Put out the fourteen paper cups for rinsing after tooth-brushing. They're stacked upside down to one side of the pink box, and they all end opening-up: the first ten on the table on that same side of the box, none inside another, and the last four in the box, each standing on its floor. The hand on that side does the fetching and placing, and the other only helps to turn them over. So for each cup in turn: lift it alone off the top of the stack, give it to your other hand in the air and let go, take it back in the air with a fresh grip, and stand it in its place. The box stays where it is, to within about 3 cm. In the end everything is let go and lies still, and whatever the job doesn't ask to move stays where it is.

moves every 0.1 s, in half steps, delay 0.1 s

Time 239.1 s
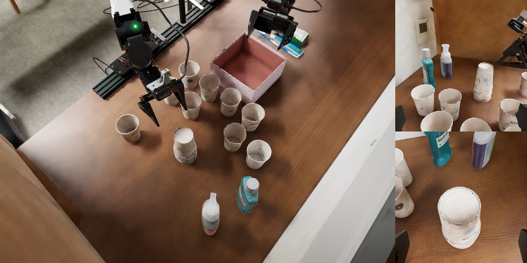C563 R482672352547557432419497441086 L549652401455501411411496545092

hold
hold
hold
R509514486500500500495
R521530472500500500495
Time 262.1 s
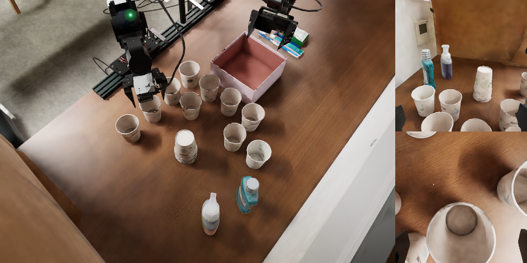C563 R462686375512591460406497466086 L549652401455501411411497545091

R520438481480492491500
R538466464479486490500
R554476446471480484500
R565490447471474481500
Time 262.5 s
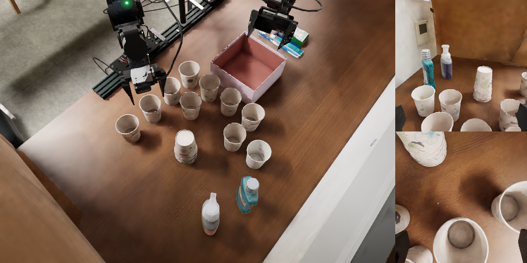C563 R465676367519580443407496464086 L549652401455501411411497545091

R566514462479468484500
R564514469482468487500
R561504475485470487500
R554500482488474490500
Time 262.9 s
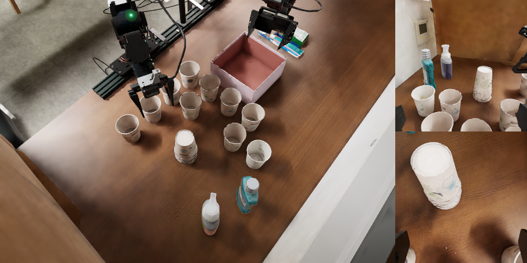C563 R473677359532568434411496454086 L549652401455501411411497545091

R538504494495480491500
R534504498496482493500
R531502495496484493500
R531500492494484494500
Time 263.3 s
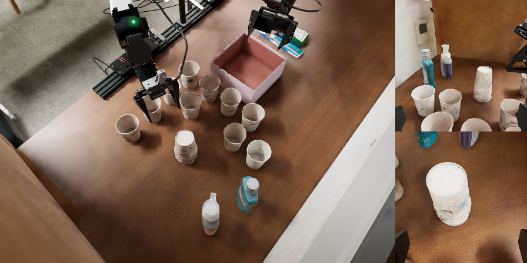C563 R477676356539562432414497448086 L549652401455501411411497545091

R530502494497486494500
R527502496497486494500
R527502496497488494500
R527500496497488494500
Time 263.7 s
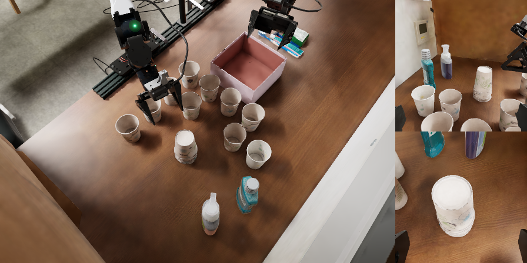C563 R479675354542559431416496446086 L549652401455501411411497545091

R526502498499488496500
R521504502500488497500
R518504505500490497500
R515504505501492499500
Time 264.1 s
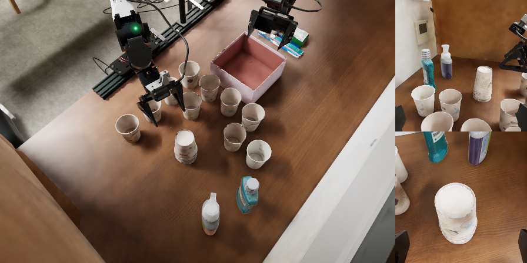C563 R481674353545556431418496443086 L549652401455501411411497545091

R515506505503494497500
R514506506503494497500
R514506506503494497500
R513504505501494499500
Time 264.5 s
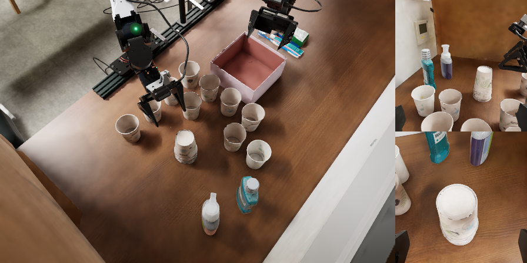C563 R482675353546557431418496442086 L549652401455501411411497545091

R508504503
R504502502
hold
hold
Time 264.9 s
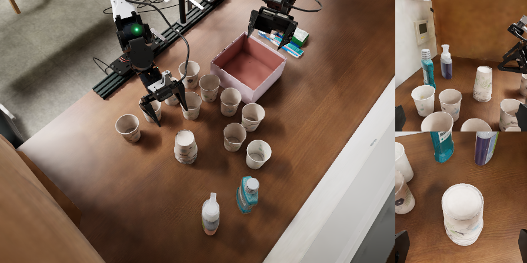C563 R483675353547557433419497441086 L549652401455501411411497545091

hold
R512514483500500500495
R525530468500500500495
R518530475
R516524474
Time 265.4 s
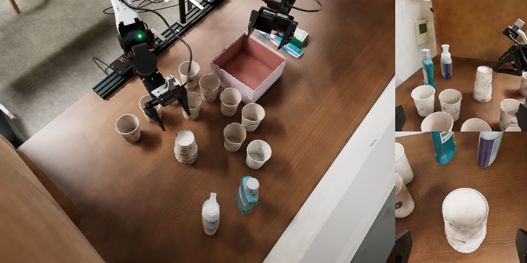C563 R485679351549557434420497440081 L549652401455501411411497545091

R515510466
R518514464
R509500469
R509488466496506498500
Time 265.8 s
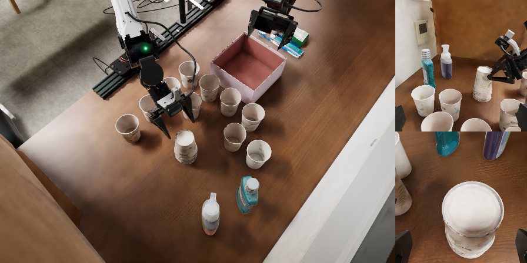C563 R488686349549559436422498438081 L549652401455501411411497545091

R509482463494506497500
R511486462494506497500
R509488466494506497500
R509486469494508497500
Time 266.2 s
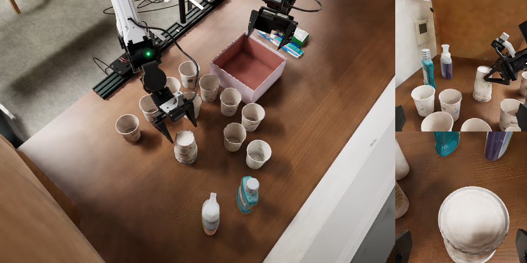C563 R490688346549559436422498438081 L549652401455501411411497545091

R509486469494508497500
R508486468496508498500
R505484470496506498500
R502480473494506497500
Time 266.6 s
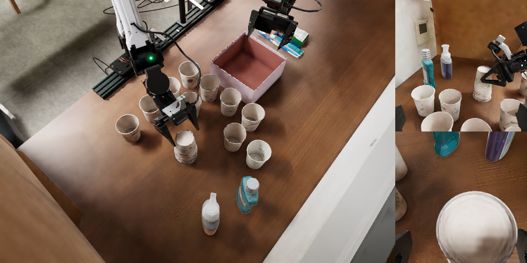C563 R491689344549559436422498438081 L549652401455501411411497545091

R502478476494506497500
R501478477494506497500
R499478479496506498500
R499478479494508497500
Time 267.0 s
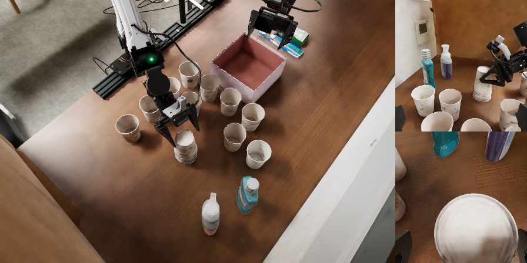C563 R492689344549558435422497438081 L549652401455501411411497545091

R498482483497506497500
R497492491
R497496494
hold
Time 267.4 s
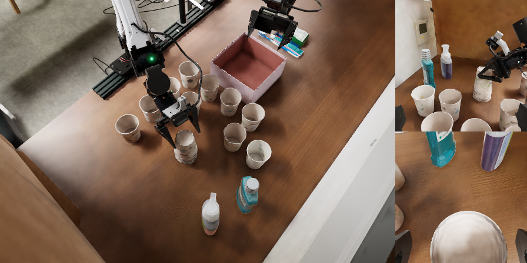C563 R492686342549556433420497440081 L549652401455501411411497545091

hold
hold
hold
hold
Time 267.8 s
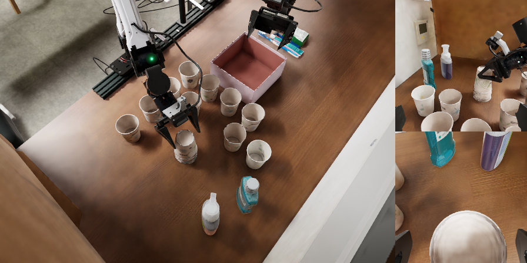C563 R492687342548557434420498440081 L549652401455501411411497545091

R501500499500500500495
R503500500500500500495
R500500500500500500490
R500500500500500500490
R500500500500500500490
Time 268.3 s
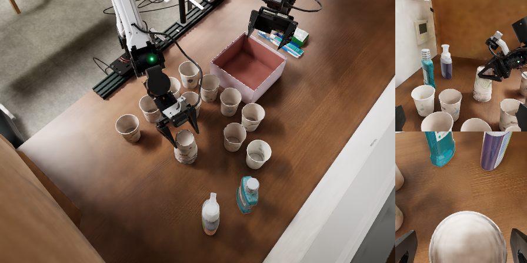C563 R492687342548557433420498440071 L549652401455501411411497545091

R500500500500500500490
R500500500500500500490
R500500500500500500490
R500500500500500500490
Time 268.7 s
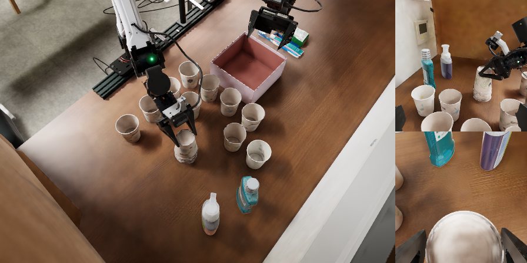C563 R492687341548557433420497440056 L549652401455501411411497545091

R500500500500500500490
R500500500500500500495
R501500501500500500495
R503488497499500499495
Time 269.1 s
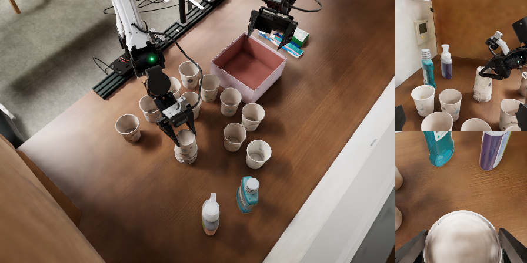C563 R492687341548557433420497440054 L549652401455501411411497545091

R504478493496500498505
R503456492
R503440492
R504414493493500496500
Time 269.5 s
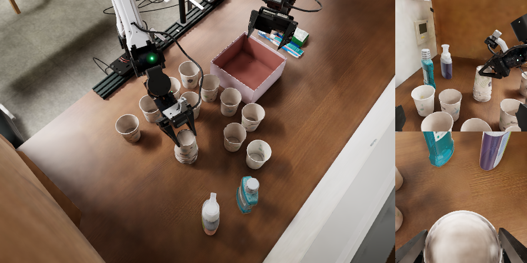C563 R492686341547559435420498440054 L549652401455501411411497545091

R504388490489500494500
R504378493489500494500
R503376494489500494500
R506378506492500497500
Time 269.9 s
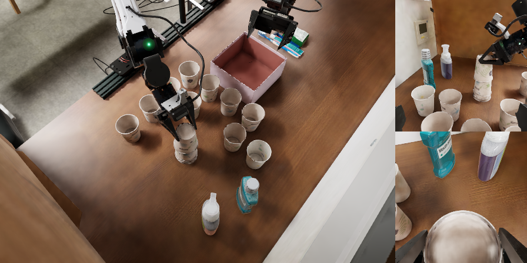C563 R492671340547559435420498440054 L549652401455501411411497545091

R511380514493498498500
R532400533492484497500
R550422547490470496500
R544452546492470497500
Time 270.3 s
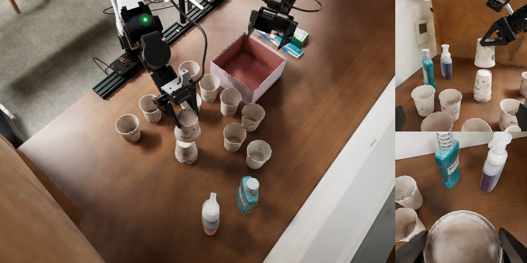C563 R495657343550560437422499437054 L549652401455501411411497545091

R554460554492464497500
R559460562492460497500
R561454564490460496500
R562450565492458494500
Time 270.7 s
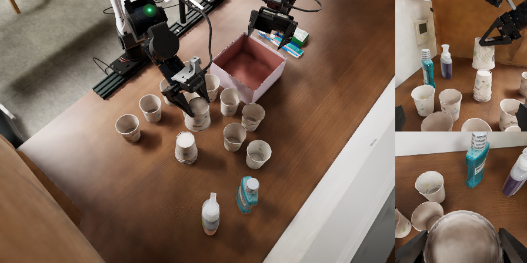C563 R502656350558560446432499427054 L549652401455501411411497545091

R565452568492456494500
R561454564492458494500
R561458567492456494500
R563458570492456494500
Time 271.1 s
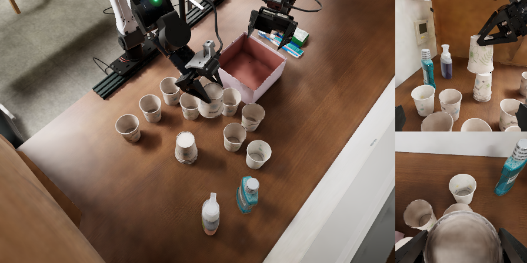C563 R512652358568560457447500415054 L549652401455501411411497545091

R561462567492458494500
R562466568494458494500
R562470568496456496500
R558476564497458497500
